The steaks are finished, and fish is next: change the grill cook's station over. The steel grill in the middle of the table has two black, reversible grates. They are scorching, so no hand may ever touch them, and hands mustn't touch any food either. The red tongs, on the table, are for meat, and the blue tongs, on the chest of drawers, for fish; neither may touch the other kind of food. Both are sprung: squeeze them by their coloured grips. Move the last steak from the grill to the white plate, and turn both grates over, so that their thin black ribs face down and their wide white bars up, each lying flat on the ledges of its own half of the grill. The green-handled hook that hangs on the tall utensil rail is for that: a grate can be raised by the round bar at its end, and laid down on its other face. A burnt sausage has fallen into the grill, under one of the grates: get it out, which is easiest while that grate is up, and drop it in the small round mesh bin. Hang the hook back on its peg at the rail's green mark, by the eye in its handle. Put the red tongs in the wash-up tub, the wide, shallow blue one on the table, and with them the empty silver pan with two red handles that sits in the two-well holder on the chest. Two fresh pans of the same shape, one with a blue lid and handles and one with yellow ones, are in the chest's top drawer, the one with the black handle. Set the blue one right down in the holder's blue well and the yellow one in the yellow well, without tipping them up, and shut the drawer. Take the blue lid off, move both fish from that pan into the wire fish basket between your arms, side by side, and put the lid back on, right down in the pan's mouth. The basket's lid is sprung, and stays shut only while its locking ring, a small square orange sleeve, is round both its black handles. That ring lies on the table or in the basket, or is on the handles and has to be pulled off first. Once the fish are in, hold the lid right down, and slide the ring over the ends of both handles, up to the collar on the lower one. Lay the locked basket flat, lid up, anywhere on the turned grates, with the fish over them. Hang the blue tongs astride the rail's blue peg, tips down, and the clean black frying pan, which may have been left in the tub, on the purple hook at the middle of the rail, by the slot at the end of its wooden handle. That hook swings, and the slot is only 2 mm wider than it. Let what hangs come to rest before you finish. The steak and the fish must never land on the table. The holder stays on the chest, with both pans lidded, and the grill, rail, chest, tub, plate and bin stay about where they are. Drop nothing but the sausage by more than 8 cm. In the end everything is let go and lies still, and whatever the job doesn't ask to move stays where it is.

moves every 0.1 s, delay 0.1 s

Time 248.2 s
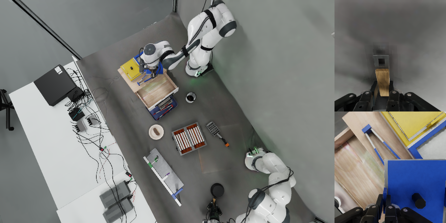C580 R471791379500600504502496600006e578705427 L600868113523583551409501540018e640737153

R468486527504523500493
R474486521504519501493
R471486524504520501493
R469486527504523501494
R474486521504519501494
